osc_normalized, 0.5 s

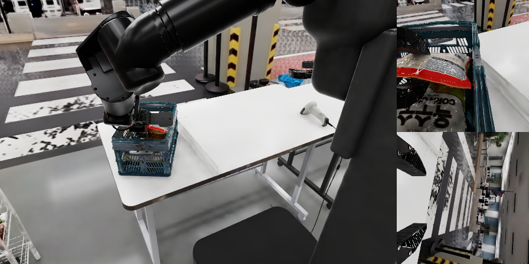R 333 -228 324, 97 15 -17, 17 -98 11, 83. L 487 364 126, 66 -38 -64, -56 32 -76, 46. Camera -361 584 660, 74 -39 -55, -47 -88 1

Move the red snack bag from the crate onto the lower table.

[0.058, 0.058, 0.011, -0.329, -0.180, 0.402, -0.44, -0.119, 0.070, 0.215, -0.005, -0.008, 0.000, 0.11]
